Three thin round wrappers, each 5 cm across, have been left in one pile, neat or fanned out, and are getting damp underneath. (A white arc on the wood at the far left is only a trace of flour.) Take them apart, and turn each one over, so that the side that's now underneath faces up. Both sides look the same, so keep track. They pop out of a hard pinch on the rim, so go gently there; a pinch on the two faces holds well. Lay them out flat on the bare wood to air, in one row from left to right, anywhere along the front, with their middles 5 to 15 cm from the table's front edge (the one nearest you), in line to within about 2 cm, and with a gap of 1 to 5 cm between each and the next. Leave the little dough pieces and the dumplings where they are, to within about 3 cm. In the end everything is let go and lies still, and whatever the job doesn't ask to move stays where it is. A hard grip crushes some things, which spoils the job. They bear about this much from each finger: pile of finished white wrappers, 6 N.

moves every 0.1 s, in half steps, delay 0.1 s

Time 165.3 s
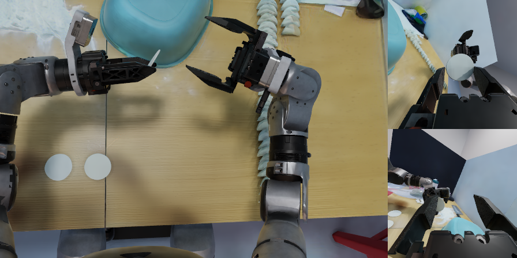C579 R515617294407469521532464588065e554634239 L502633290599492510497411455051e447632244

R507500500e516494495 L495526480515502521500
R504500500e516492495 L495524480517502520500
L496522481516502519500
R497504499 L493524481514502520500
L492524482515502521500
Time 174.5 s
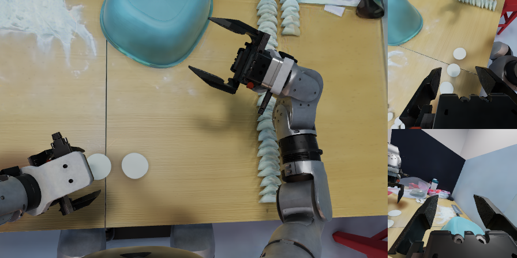C579 R516617294407469522532464588065e560630239 L480652250558578523539498408065e417607217

hold
hold
hold
hold
hold
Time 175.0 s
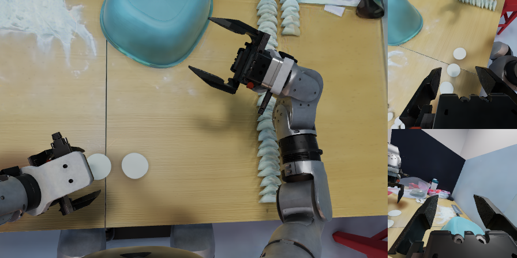C579 R516617294407469522532464588065e560630239 L480652251558578523539498408065e417607217

done
